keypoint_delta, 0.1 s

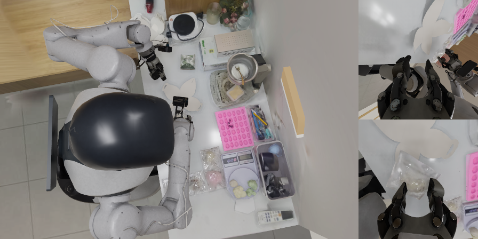R 11 1279 223, 3 93 35, 100 1 -10, 54. L -88 1255 430, 37 76 -54, 67 -62 -41, 33. Camera 1358, 0 98 17, 100 0 0

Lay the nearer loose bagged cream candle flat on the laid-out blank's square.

R501499536541501495459500505 L500500500503497498497503502
